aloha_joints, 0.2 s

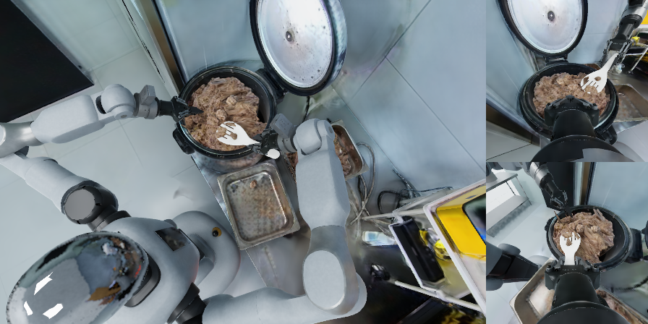R joints -123 -73 81 78 83 -16 -61, 477 60 329, -17 56 -81, 98 19 -8, 35. L joints 155 -16 -119 -127 -83 39 12, 447 282 306, 68 -43 -59, -54 -84 0, 0. Camera 223 -134 1219, 20 18 -96, 68 -73 0
[2.710, -0.281, -2.080, -2.218, -1.454, 0.679, 0.201, 0.00, -2.144, -1.266, 1.406, 1.366, 1.452, -0.278, -1.073, 0.35]

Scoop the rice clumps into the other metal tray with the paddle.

[2.726, -0.266, -2.045, -2.225, -1.447, 0.634, 0.165, 0.00, -2.150, -1.266, 1.405, 1.375, 1.451, -0.278, -1.064, 0.00]
